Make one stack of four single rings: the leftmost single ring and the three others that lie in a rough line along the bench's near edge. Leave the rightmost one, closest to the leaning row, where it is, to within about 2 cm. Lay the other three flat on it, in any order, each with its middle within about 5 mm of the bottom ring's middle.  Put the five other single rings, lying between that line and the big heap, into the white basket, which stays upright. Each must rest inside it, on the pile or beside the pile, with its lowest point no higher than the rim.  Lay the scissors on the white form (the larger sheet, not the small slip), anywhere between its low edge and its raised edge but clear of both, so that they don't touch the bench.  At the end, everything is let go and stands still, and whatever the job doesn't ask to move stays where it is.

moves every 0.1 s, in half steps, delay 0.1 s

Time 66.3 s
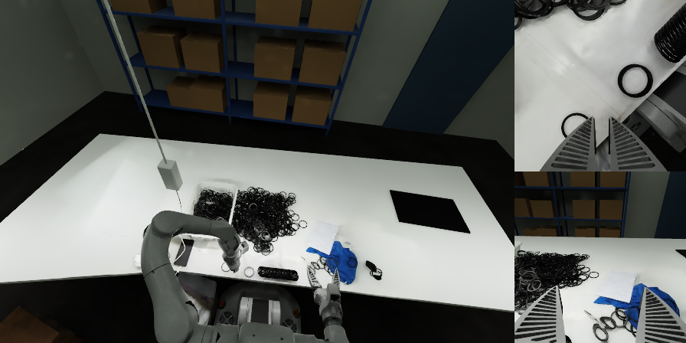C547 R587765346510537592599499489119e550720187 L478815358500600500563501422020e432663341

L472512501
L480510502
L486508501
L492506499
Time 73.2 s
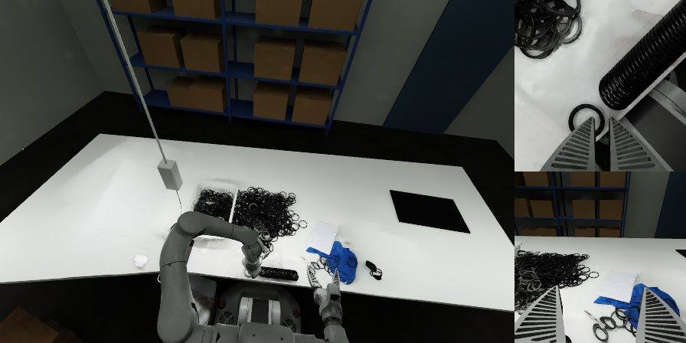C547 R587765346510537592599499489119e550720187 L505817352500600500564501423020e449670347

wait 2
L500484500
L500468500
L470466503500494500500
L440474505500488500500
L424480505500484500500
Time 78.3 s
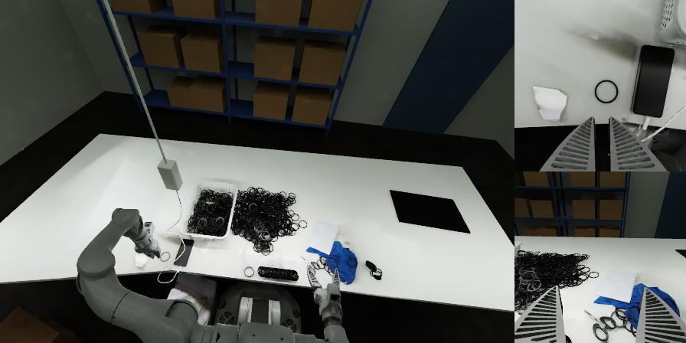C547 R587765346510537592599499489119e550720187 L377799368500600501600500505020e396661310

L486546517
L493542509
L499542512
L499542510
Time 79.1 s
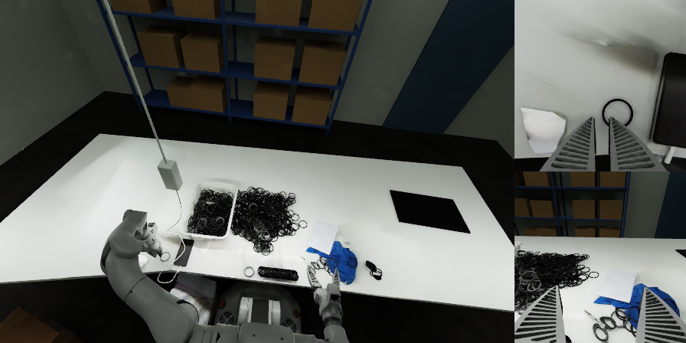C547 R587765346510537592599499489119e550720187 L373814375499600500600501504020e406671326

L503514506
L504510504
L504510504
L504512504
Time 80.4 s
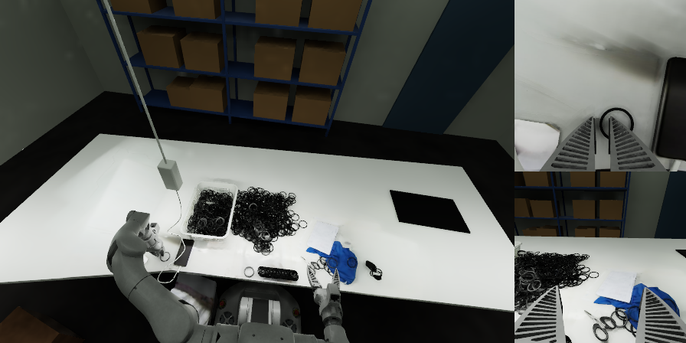C547 R587765346510537592599499489119e550720187 L374818377500600501600500504020e407675328

L497502490
L499500494
L500500496
hold
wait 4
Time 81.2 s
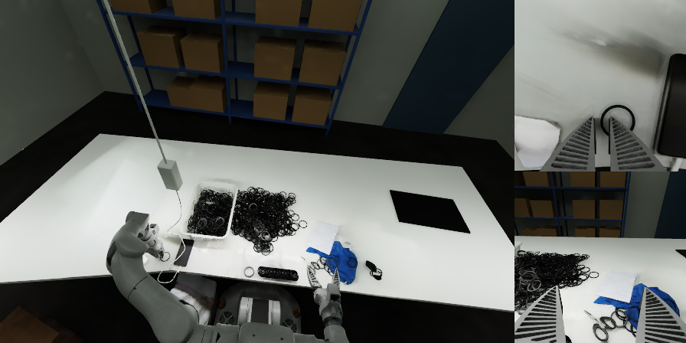C547 R587765346510537592599499489119e550720187 L373819376500600500600500504020e407676327

hold
L498502500
L498504500
L502504500
L504504502
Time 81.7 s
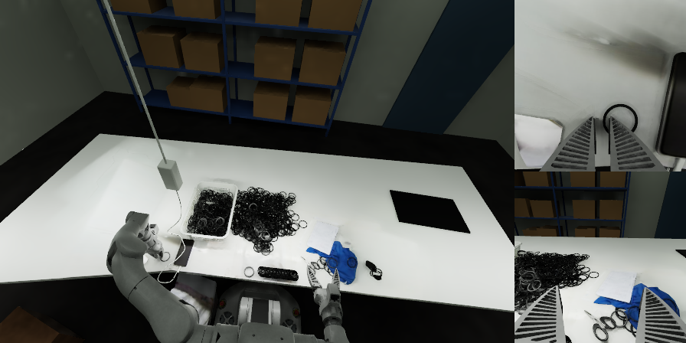C547 R587765346510537592599499489119e550720187 L372819375499600500600501505020e407676328

L504504504
L505502506
L505502506
L507500505
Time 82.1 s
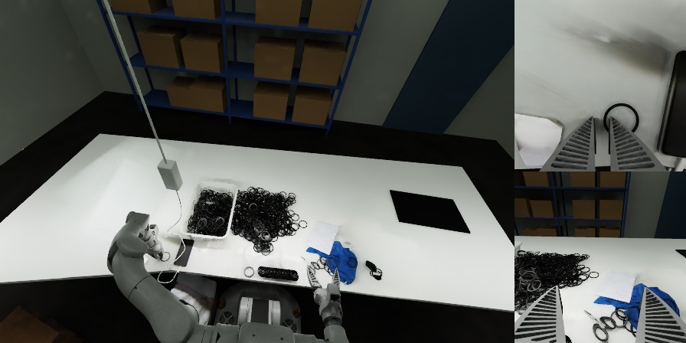C547 R587765346510537592599499489119e550720187 L372820375499600499600501505020e407677328

L507500505
L505500506
L505500506
L505500506
L505500506
L505500506
L505500506
L504500504
L504500502
hold
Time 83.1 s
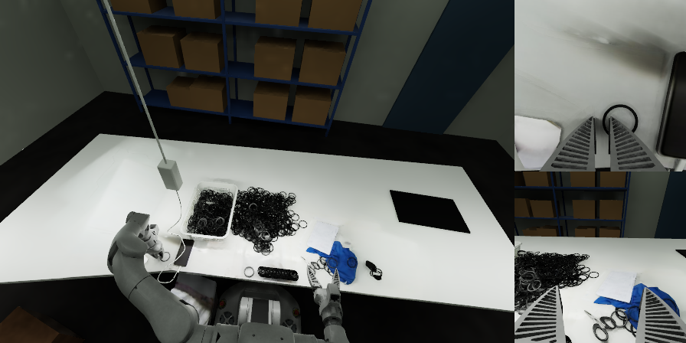C547 R587765346510537592599499489119e550720187 L373820375499600500600501504020e407677328

hold
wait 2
L500500502500500500494
L498500502500500500494
L498500500500500500493
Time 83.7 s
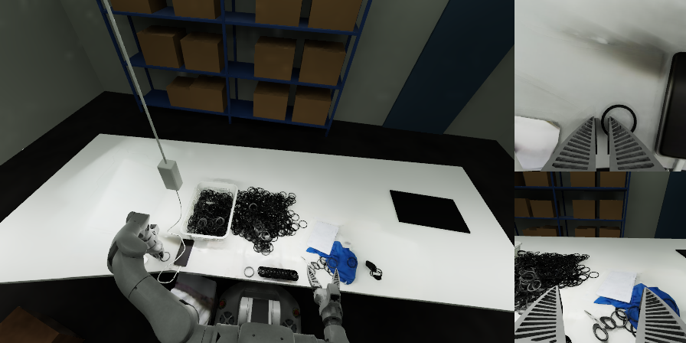C547 R587765346510537592599499489119e550720187 L373820376500600500600500505014e407677328

L500502500
L500502500500500500488
L500502498498500500490
L500502500498500500495
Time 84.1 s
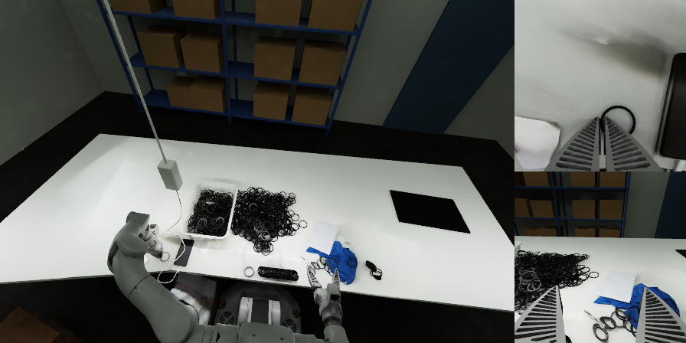C547 R587765346510537592599499489119e550720187 L373820376500600500600500505005e407677328

L502502498500500500495
L501502494500500500495
L502500496
L502500496
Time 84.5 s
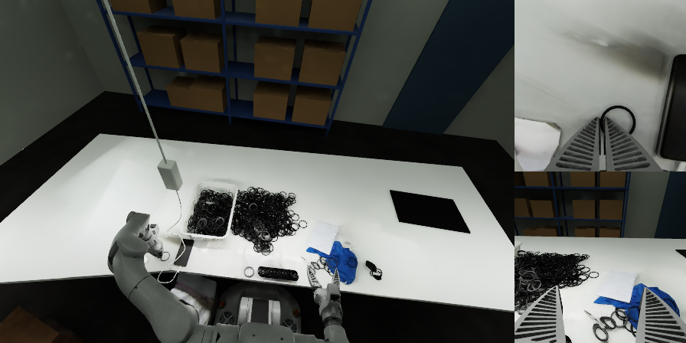C547 R587765346510537592599499489119e550720187 L373820376499600501600501504005e408677328

L502502496
L500502496
L500500496
L500500496
L500502496
L500502496
L500500496
L500500496
L500500496
L500502496
L500502496
L500502496498500500514
L500502496498500500505
L500502496
L501502494
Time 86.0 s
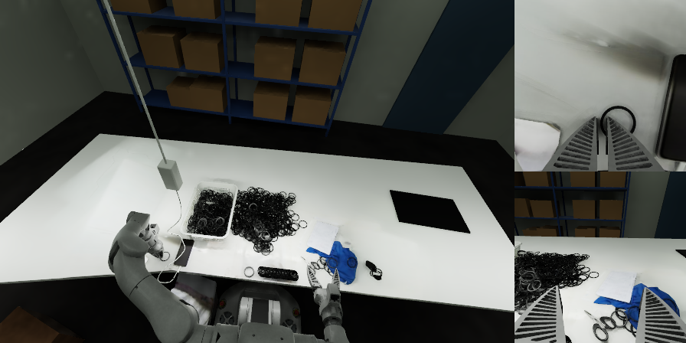C547 R587765346510537592599499489119e550720187 L373820376499600500600501504010e408677329

L502502496
L502502496
L500502496
L500502496500500500491
L502502496500500500491
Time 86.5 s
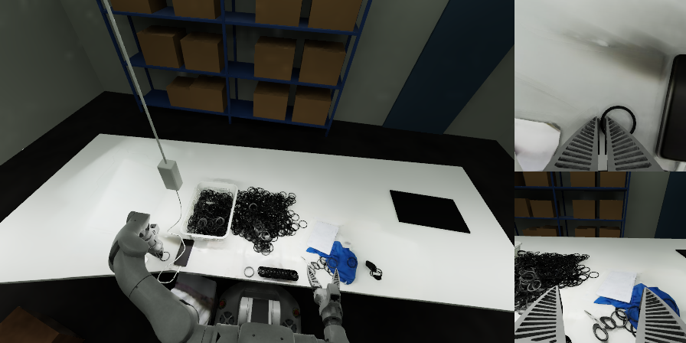C547 R587765346510537592599499489119e550720187 L373820376499600500600501504006e408677329

L500500496500500500495
L500500496498500500495
L500502496498500500495
L500502496
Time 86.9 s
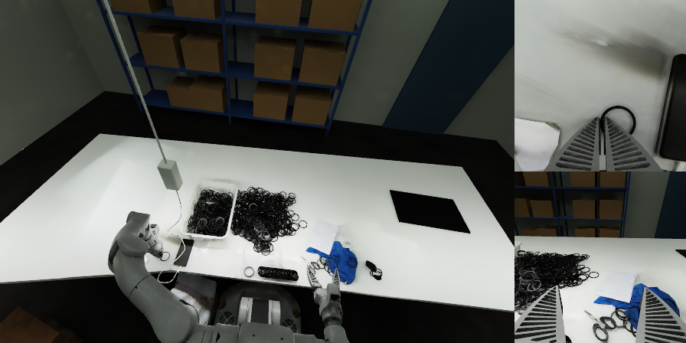C547 R587765346510537592599499489119e550720187 L373820376499600500600501504006e408677328

hold
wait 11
L500472498
L500444498
L500416482
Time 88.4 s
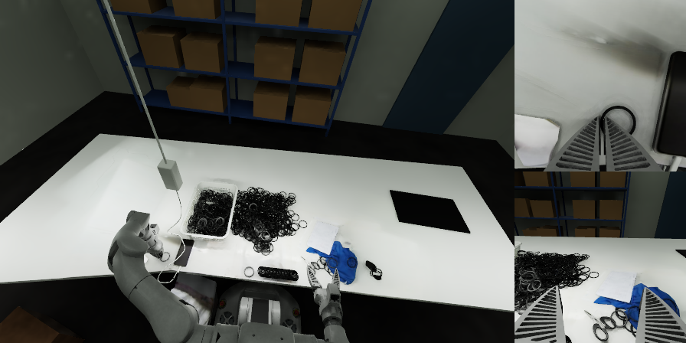C547 R587765346510537592599499489119e550720187 L374816375500600499600500504006e405673325

L506402461
L524398458
L535398465506500497495
L552428477506506497495
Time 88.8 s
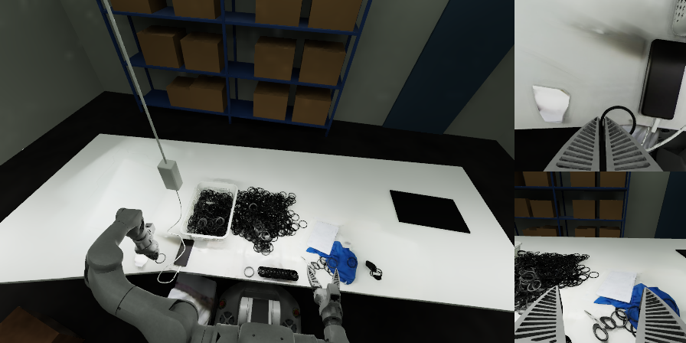C547 R587765346510537592599499489119e550720187 L376798364499600497600501504006e396663310

L567458490506512497495
L573476487504514498495
L571484487502514498495
L574490491502512498495e494500480
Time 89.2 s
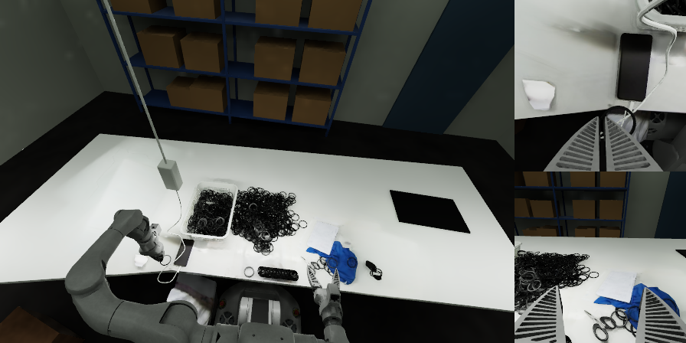C547 R587765346510537592599499489119e550720187 L388792361499600499600501497006e390662298

L571494489502512500495
L541490506504508502495
L545496508504508500495
L558502501502512500495
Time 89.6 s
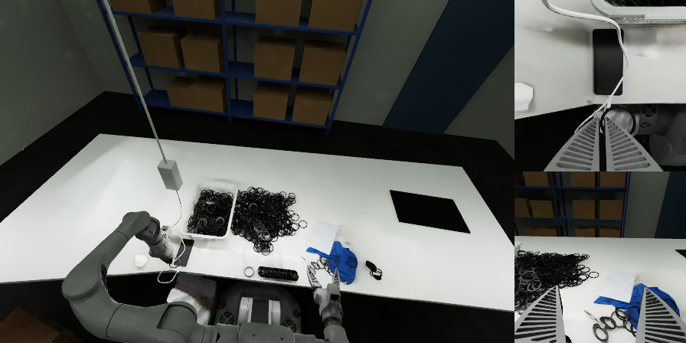C547 R587765346510537592599499489119e550720187 L401792358500600499599500489005e390662296

L572502497502514500495
L540502500502508502495
L540506502502510502495e514478523
L557510505502516502495e521470534
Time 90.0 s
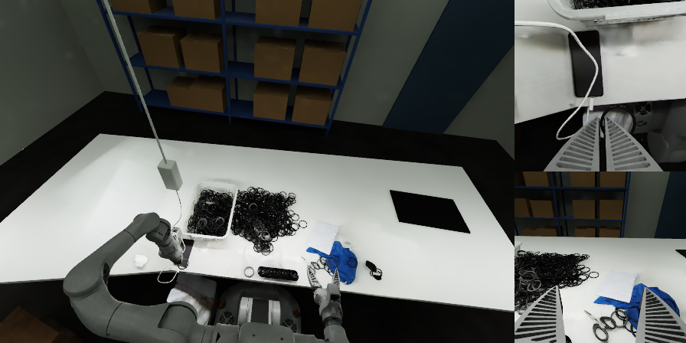C547 R587765346510537592599499489119e550720187 L412793357500600499598500481005e391660299

L573508507502520500495
L544508502500512500495
L544512498498510500495
L559512507500514500495
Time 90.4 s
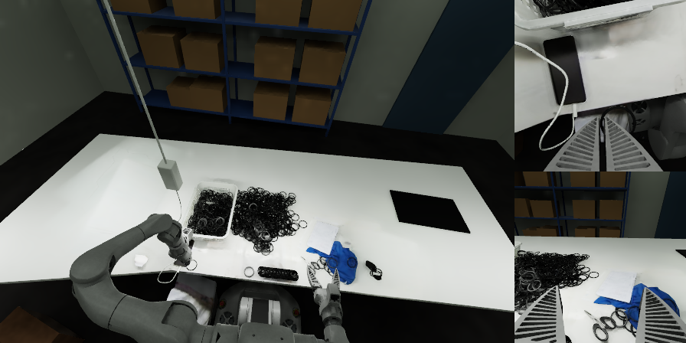C547 R587765346510537592599499489119e550720187 L423794358500600500596500471005e395656306

L571518506500518502495
L542514500500512502495
L540514500500512502495e515506527
L557514507502516500495e523506536
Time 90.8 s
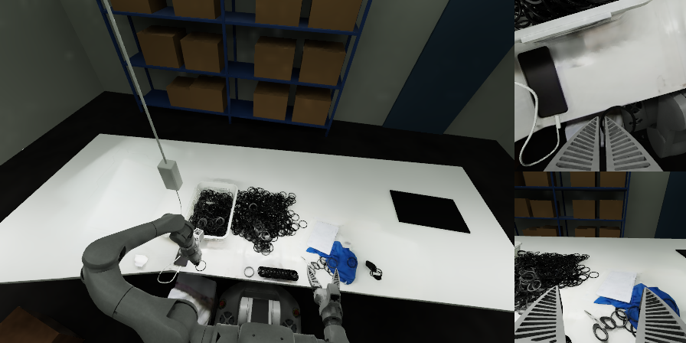C547 R587765346510537592599499489119e550720187 L434796359500600501592501462005e401654313

L570524498498518500495
L544514498498512500495
L544514502500512500495
L561514506502514500495
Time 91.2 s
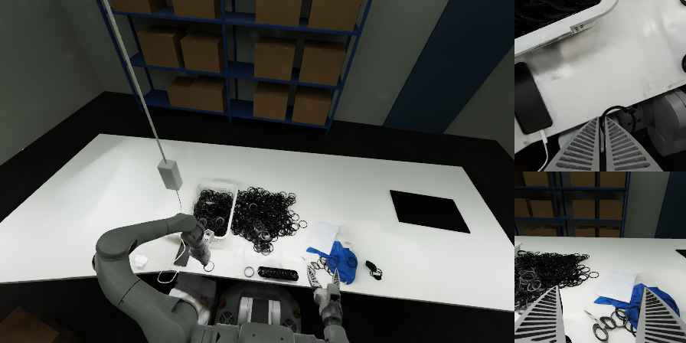C547 R587765346510537592599499489119e550720187 L445799359500600500588500453005e407653321

L575518505500518500495
L542514502500512502495
L542514500500512500495e525512528
L561514506500516500495e535514533
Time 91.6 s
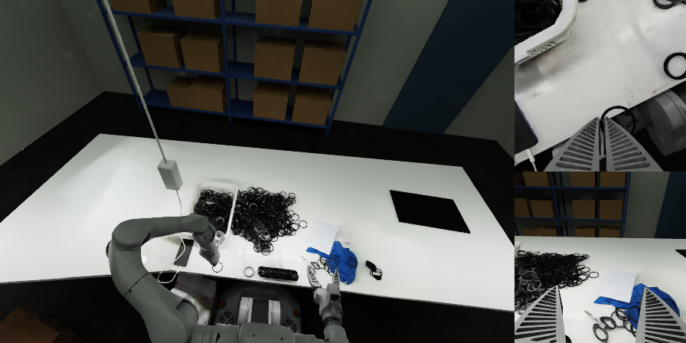C547 R587765346510537592599499489119e550720187 L457801360500600500583500445005e415654328

L569520504500518502495
L538516499500510502495
L540514502500510500495
L559514509502516500495
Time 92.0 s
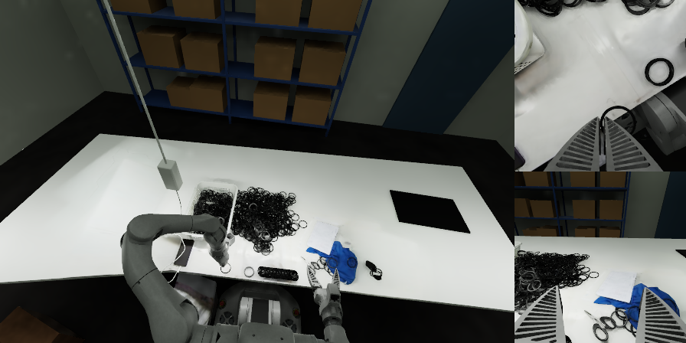C547 R587765346510537592599499489119e550720187 L467804360500600500578500437005e422656334

L575516507500518500495
L545512504500510500495
L545514504500512500495
L561516506502516500495
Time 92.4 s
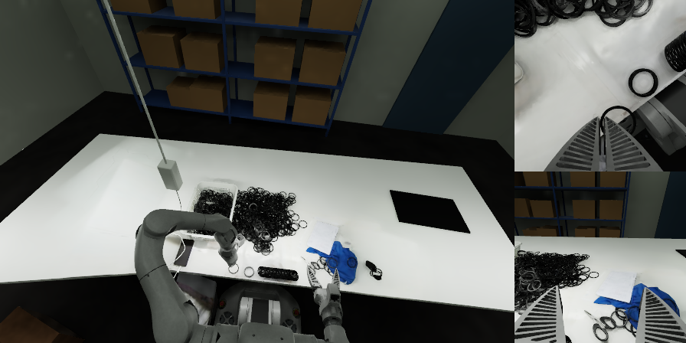C547 R587765346510537592599499489119e550720187 L477806361500600499572500430005e431657339

L571520508502518500495
L545514506500512500495e534520517
L537518505e525524514
L532524501
